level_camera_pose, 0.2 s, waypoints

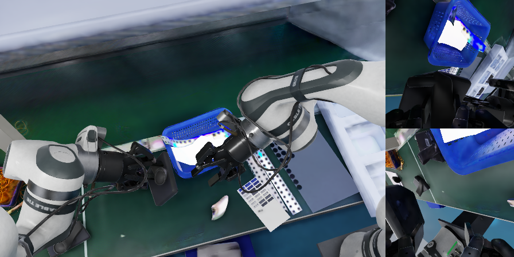R 27 859 297, -68 61 -41, 72 67 -18, 63. L -97 825 307, 77 62 17, 39 -66 64, 39. Camera 1045, 0 89 46, 100 0 0
R507715324432561459572567482063 L476706327577562517539434564039

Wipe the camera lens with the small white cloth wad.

R509718323439570464579556476064 L476710325569572507548447570000
